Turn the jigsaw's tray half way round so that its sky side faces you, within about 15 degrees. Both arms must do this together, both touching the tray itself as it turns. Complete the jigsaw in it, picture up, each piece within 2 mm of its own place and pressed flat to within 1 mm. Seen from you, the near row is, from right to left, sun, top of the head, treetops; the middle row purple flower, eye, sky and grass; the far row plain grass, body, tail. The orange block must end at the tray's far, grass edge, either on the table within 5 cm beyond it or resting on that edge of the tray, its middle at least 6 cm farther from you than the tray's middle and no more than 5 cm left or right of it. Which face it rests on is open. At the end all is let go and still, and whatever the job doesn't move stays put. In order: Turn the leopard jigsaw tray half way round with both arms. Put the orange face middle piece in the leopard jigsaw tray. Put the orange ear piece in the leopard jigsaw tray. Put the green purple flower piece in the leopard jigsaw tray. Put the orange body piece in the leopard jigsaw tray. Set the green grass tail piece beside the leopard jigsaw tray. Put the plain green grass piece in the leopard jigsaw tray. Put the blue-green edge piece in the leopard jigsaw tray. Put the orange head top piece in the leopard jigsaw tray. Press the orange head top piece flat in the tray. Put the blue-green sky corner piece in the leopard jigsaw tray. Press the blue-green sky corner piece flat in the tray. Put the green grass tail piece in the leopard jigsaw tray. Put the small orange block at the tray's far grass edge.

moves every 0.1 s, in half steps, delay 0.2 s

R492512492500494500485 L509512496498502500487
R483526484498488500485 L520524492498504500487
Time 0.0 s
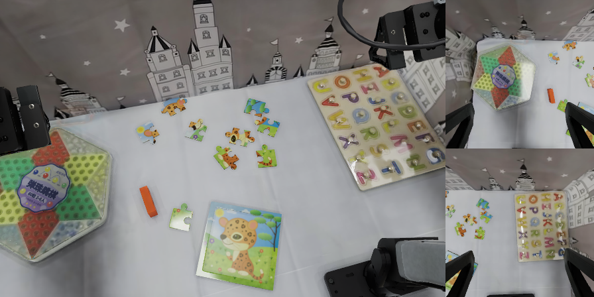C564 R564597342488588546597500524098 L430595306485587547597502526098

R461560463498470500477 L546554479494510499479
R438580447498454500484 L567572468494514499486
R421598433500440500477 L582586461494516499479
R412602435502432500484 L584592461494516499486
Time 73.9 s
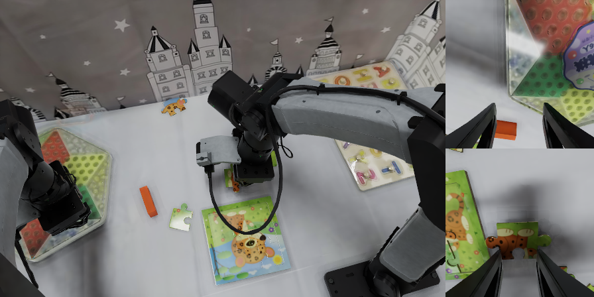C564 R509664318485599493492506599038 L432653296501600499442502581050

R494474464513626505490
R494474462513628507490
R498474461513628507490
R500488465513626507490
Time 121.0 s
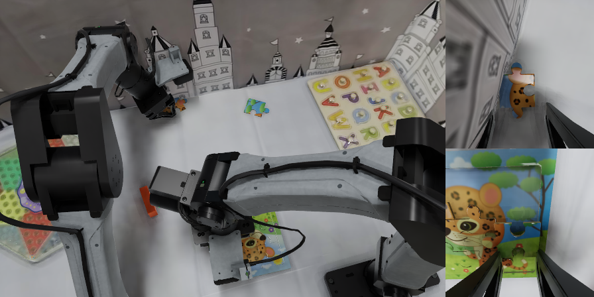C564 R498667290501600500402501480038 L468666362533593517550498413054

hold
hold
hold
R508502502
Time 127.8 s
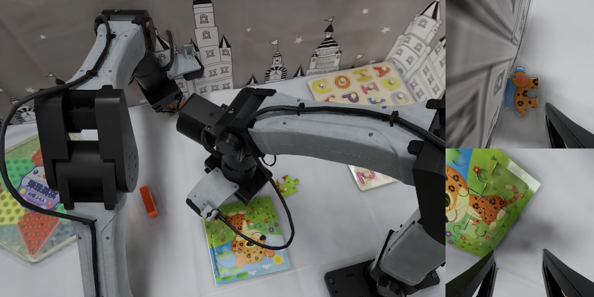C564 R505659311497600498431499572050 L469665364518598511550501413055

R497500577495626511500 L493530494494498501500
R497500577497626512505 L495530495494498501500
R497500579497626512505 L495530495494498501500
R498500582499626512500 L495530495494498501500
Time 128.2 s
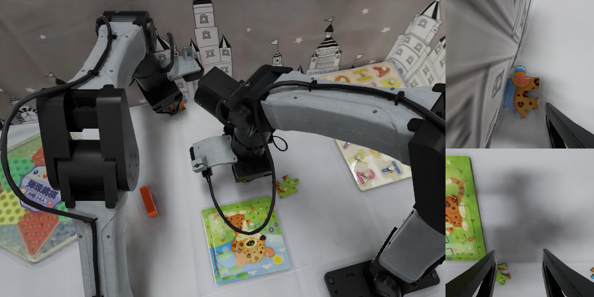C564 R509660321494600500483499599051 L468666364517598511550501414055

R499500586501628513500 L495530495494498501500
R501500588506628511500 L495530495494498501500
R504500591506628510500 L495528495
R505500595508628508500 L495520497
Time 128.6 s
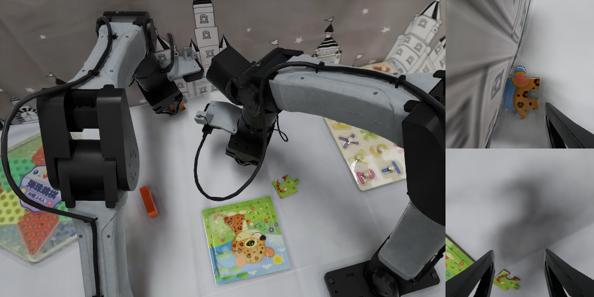C564 R511660331492600504541500591055 L468667364517598510550500414055

R509500598511628506500 L496508499
R511500597511630505500
R516500596511630505500
R519512592512626503500
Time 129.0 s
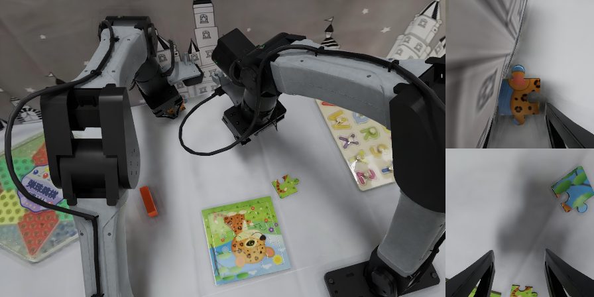C564 R512660342494599510585500553055 L468670363517598508551498414055

R524524587510624500500
R522534568509600498500
R519536553507580497500
R514522538507552497500
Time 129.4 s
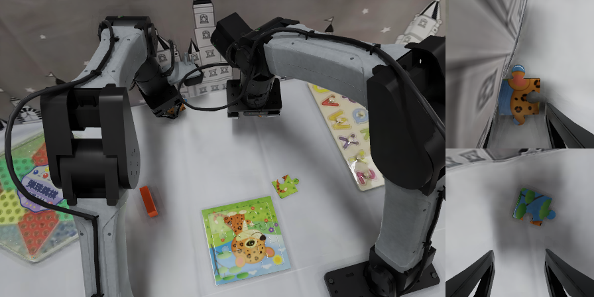C564 R514661354500599516600500499055 L468670363517598508551498414055

R509510533506532499500
R508502528506520499500
R508502526507514497500
R507502524507512497500
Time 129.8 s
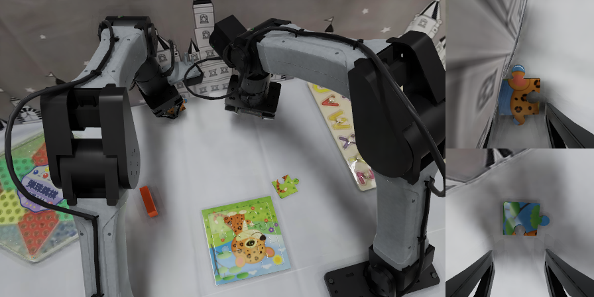C564 R515665356505599516597499476055 L468670363517598508551498414055

R507502524505510497500
R506504520504508499500
R505504513
R503504505
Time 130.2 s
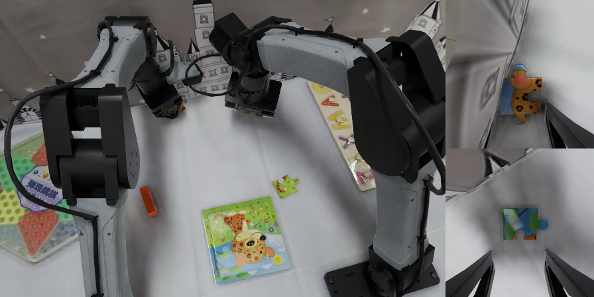C564 R515664358505598517596499473055 L468670363517598508551498414055

hold
hold
hold
L500500498500500500473
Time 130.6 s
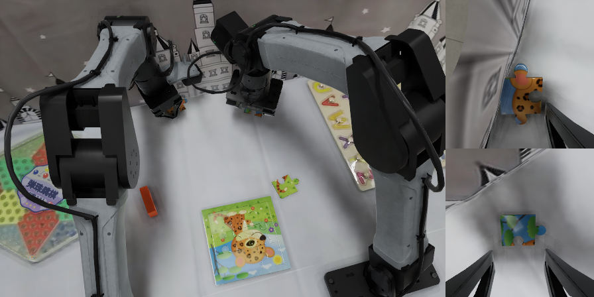C564 R516665359507598518595499470055 L468670363517598508551498414055

L500500498500500500473
L503500497498500500485
L503498497498500500489
L503480497498500500489
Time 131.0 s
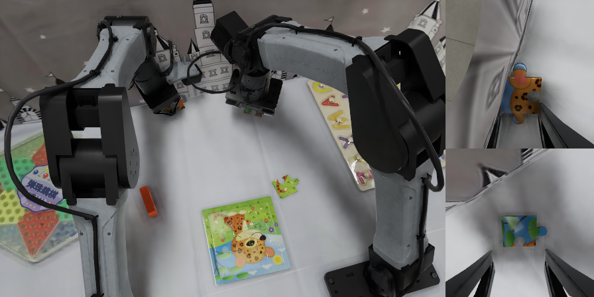C564 R516665360506598518595499470055 L467670364516598509551499414040

L503462497498500500489
L503440497
L503424497500502498490
L502438472500516500490
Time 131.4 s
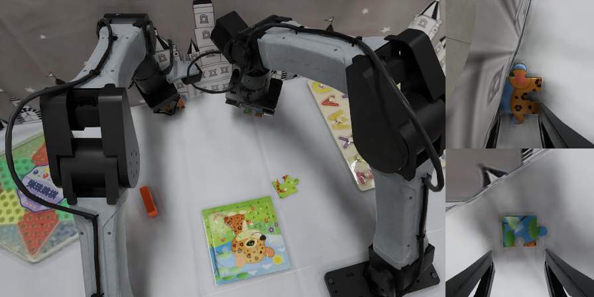C564 R516665360506598518595500470055 L467668364516598508551498414040

L503456449498530500490
L504468409498556500490
L504456388505576497490
L504450390513586495490
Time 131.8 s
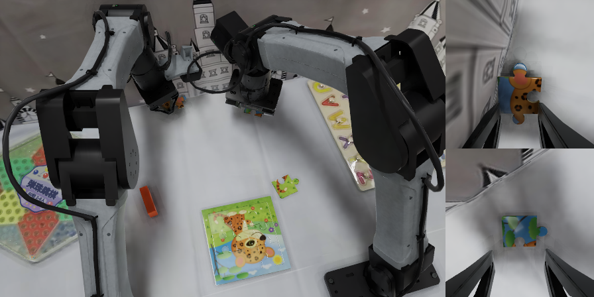C564 R516665360506598518595500470055 L467665359516599502545495411040

L506452407520588492490
L509480443520572492490
L511506468518554492490
L510514494516534491490
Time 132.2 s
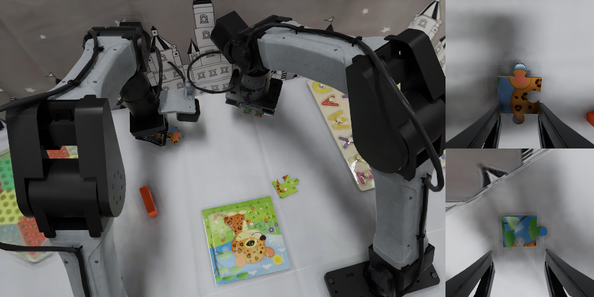C564 R516665360506598518595500470055 L467663341517598493515490402040

L511510505516520493490
L509492514516512493490
L510484512514508493490
L510480508510506494490
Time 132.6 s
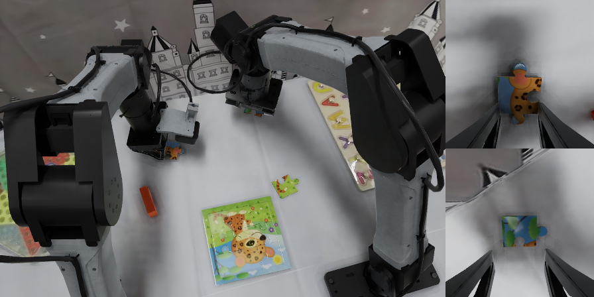C564 R516665360506598518595500470055 L467668335517598492495493400040

L509480504508504493490
L510480502508504493490
L510480502508504493490
L508480502506504493490
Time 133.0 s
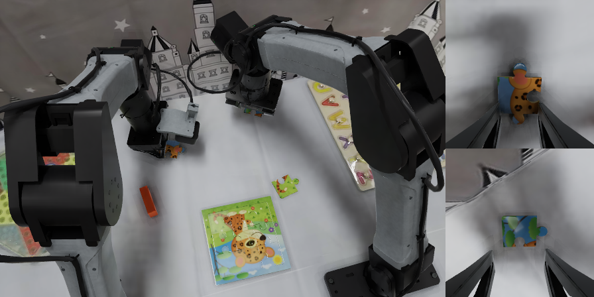C564 R516665360506598518595500470055 L467669336517598494493495400040

L507480504505502495490
L503482503
L502490500
L500496500
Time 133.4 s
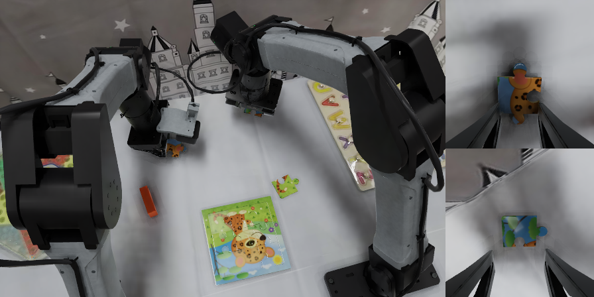C564 R516665360506598518595499470055 L468667337519598496491497400040

hold
L498510498
L498518498
L498524498
L498528498
L500528500
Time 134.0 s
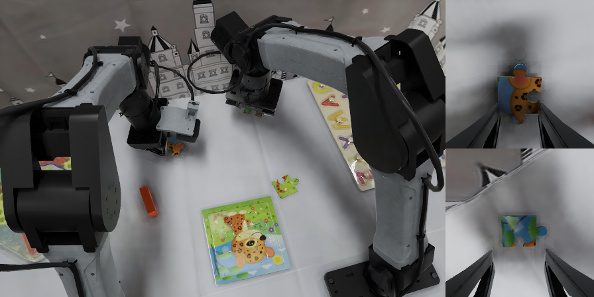C564 R516665359506598518595499470055 L468666337520598497491498400040

L500528502
L500524502
L500522500
L498522498
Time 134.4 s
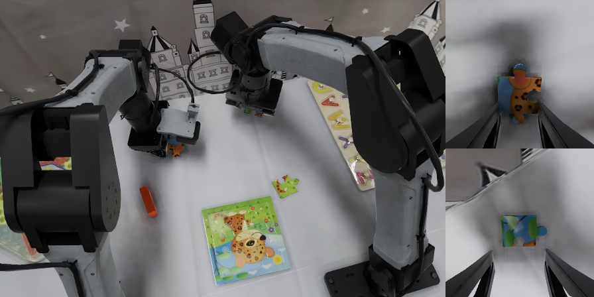C564 R516665359506598518595499470055 L468668337520598497491499400040

L499522496
L499522496496500501517
L499520496496500501517
L498518498496500501513
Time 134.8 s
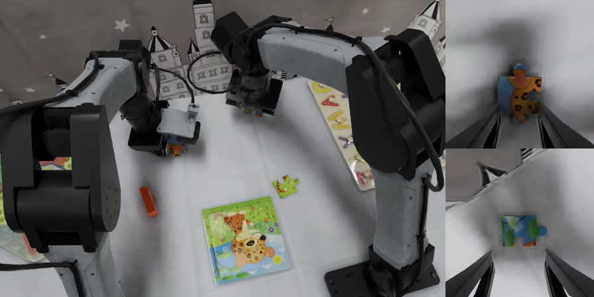C564 R516665359506598518595499470055 L468668337520598498491500400042

L498514498
L498508498
L498506498
L498506498
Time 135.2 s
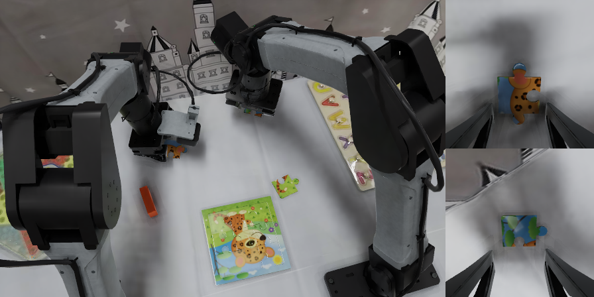C564 R516665359506598518595499470055 L468670337520598497491499400056

L498506498
L500506498
L498506498
L498506498
L500506498
L498506498
L498506498
R502480500498490500500 L500488498
R502462500498478500500 L500468498
R503460505494450501500 L500448498498496502500
R503458513493426503500 L500430500500492502500
R502462519493406505500 L502440498500472502500
R502466517493392505500 L503452497502450502500
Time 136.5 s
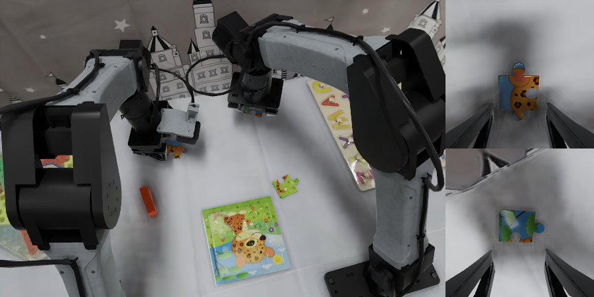C564 R517665358506599514598497483055 L468668337520598496492498400056

R499468514491384504500 L507460497502424502500
R497472512489378502500 L508464500503404503500
R499480512490376498500 L508468510507392504500
R503492507489376495500 L509468516509384504500
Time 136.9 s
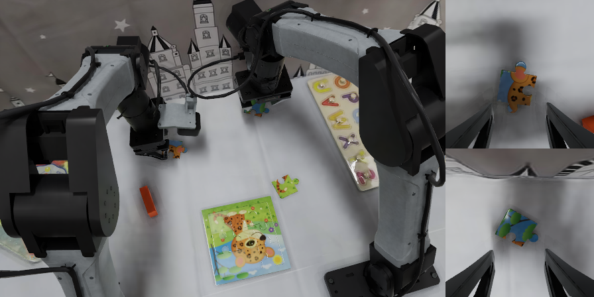C564 R519662361499600509595498530055 L468665335520598497515494401056

R506508501488380491500 L508468520511382506500
R506516501488384491500 L507468524511380506500
R503520503491406494500 L503468525513378507500
R503522503495426497500 L501470525513376507500
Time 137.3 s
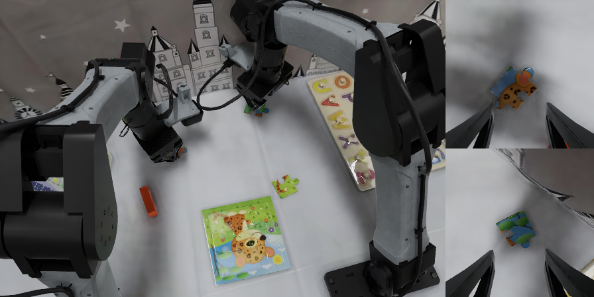C564 R520661362499600504569498573055 L469665334517598504557493418056

R503510503498454500500 L499468522513376507500
R501502504500474500500 L497468522513376507500
R501500504500486500500 L497466522513376507500
R501500504500492500500 L496468518512376509500
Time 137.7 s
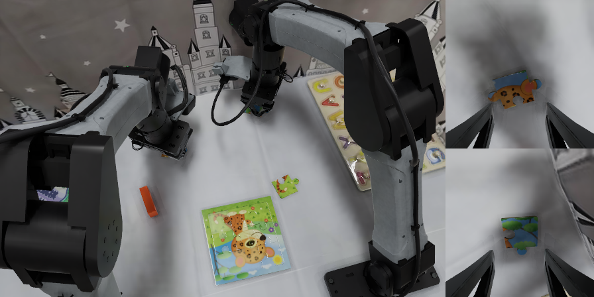C564 R520665362501600499535500594055 L471665334509599509592495462056

R501500504 L496466518512374509500
R501500504 L496466518514374509500
R501500504 L494468519512374511500
R499498504 L493476513508374510500
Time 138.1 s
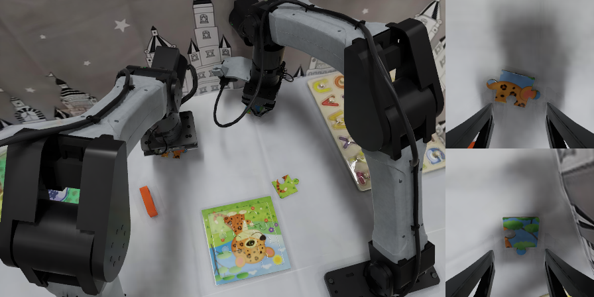C564 R520665362501600499530501595055 L473664335498599512597499524056

R499496506 L492484507504376511500
R497496505 L492486500504376511500
R499496504 L491496496502380511500
L491506496501384513500
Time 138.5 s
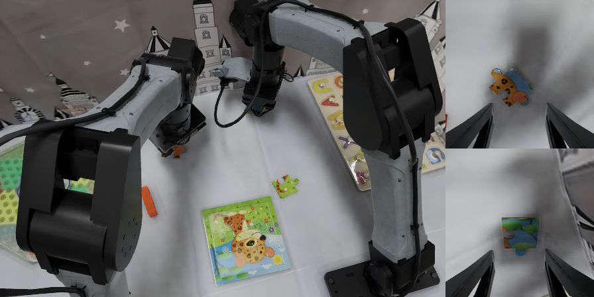C564 R520666362501600499529501596055 L474663337490599509568500573056

L489514494501406513500
L491516494501428513500
L491504494503454513500
L490492500504474511500
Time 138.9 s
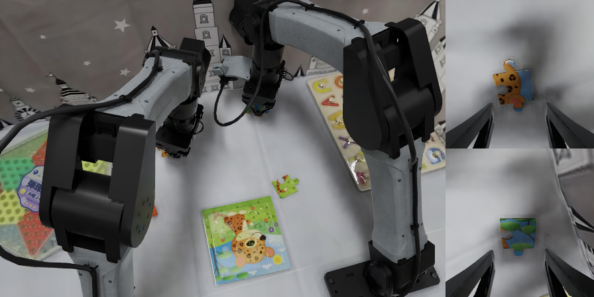C564 R520665363501600499529500596055 L475666336486599501524503597056

L489486502504486511500
L489484502504492511500
L489484504504496511500
L489484504504498511500
